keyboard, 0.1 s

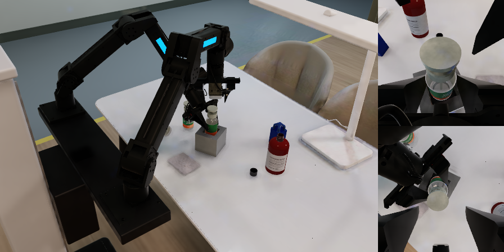R 90 653 1102, 2 100 3, 100 -1 -4, 64. L 85 762 1101, 52 62 -58, -75 1 -67, 44. Camera 871, 0 57 82, 100 0 0

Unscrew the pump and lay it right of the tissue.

R> a1 f1 w2 x1 L> x14
